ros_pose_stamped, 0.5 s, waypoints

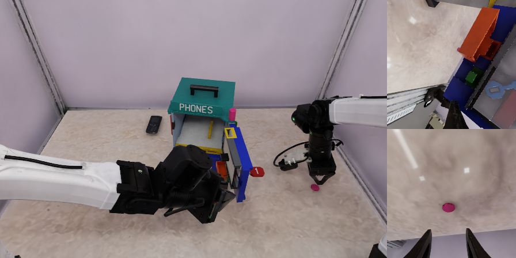R 308 -377 63, -5 -25 -97, 98 -18 0, 45. L 163 -74 176, 34 -76 -56, 52 -34 78, 0. Camera -174 19 664, 76 -2 -65, -2 -100 0
right_pose: {position: {x: 0.3079, y: -0.3768, z: 0.0627}, orientation: {x: 0.763, y: 0.634, z: -0.099, w: 0.084}}
right_gripper: {position: 0.0453}
left_pose: {position: {x: 0.1635, y: -0.0738, z: 0.1764}, orientation: {x: 0.818, y: 0.331, z: 0.018, w: 0.471}}
left_gripper: {position: 0.0000}

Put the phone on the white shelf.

right_pose: {position: {x: 0.3080, y: -0.3768, z: 0.0628}, orientation: {x: 0.762, y: 0.634, z: -0.099, w: 0.083}}
right_gripper: {position: 0.0454}
left_pose: {position: {x: 0.2101, y: 0.0396, z: 0.1369}, orientation: {x: 0.856, y: 0.255, z: 0.180, w: 0.412}}
